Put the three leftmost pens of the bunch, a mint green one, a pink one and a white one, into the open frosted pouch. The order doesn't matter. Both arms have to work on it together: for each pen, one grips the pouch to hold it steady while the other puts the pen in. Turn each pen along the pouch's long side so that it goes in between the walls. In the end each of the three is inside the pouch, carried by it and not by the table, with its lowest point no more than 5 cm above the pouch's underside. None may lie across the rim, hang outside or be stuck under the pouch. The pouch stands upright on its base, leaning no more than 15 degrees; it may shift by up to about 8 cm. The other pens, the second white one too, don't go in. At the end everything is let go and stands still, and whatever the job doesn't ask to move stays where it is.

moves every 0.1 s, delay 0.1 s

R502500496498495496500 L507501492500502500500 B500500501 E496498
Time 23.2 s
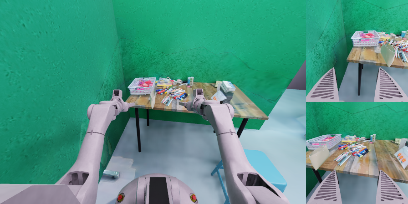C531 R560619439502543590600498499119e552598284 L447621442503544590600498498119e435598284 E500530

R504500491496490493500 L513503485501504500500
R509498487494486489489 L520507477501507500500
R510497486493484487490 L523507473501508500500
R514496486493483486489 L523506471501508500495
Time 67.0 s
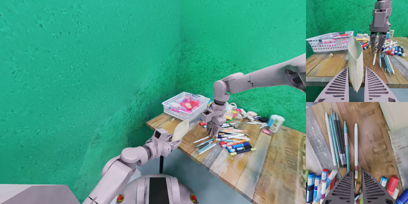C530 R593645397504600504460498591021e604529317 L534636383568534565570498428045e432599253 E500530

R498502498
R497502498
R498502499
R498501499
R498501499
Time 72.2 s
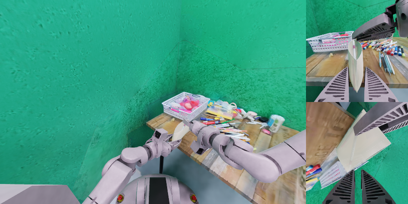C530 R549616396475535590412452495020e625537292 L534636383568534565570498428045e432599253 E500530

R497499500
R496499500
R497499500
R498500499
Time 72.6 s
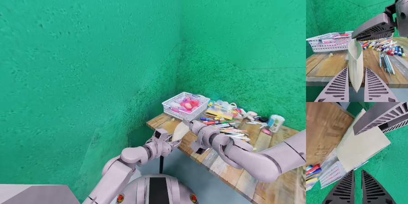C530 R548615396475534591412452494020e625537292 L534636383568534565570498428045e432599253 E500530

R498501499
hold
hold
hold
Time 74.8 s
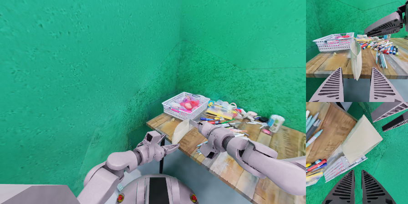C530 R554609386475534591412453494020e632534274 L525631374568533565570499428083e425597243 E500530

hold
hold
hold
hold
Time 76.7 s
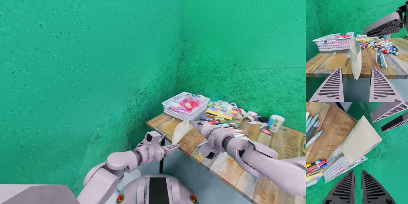C530 R554609386475535590412452494020e632534274 L525631373568534565570498428083e425597242 E500530

done
